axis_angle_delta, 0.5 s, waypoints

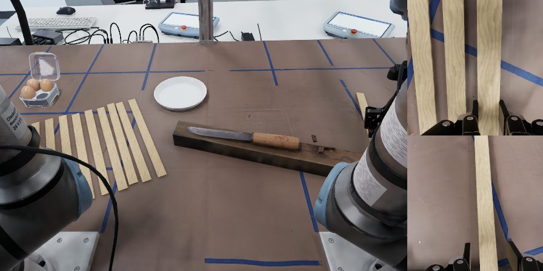R 355 -444 83, 28 -8 -96, -27 -96 0, 45. L 363 586 33, 0 0 -100, -41 91 0, 24. Camera -149 -14 601, 70 3 -71, 2 -100 -3

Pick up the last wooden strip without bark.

right position: 0.0 0.0 0.1; rotation: -0.40 -0.85 0.34 0.1; gripper: 4.6
left position: -0.1 0.2 -1.4; rotation: 0.02 -0.07 -1.00 0.1; gripper: 3.9
